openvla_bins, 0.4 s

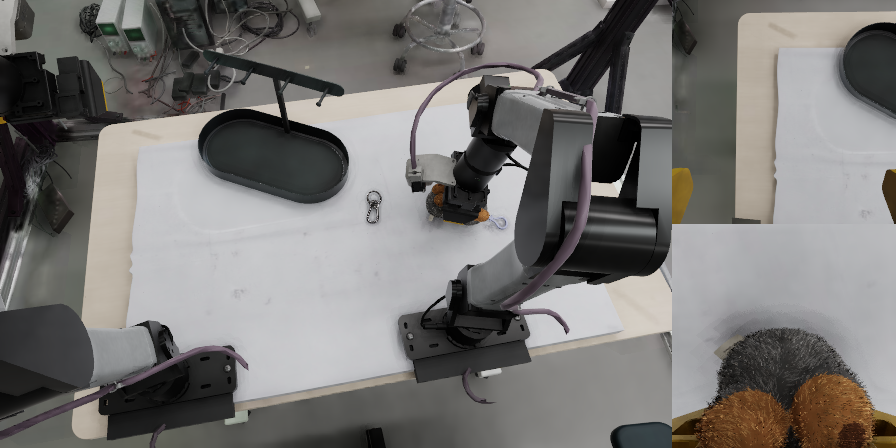R 202 -36 760, -12 45 88, 14 -87 47, 38. L -339 -136 500, -9 -2 100, 98 -15 9, 94. Camera 696, 0 -45 -89

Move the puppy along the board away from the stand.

126 128 129 128 129 129 89 128 128 128 128 128 128 255
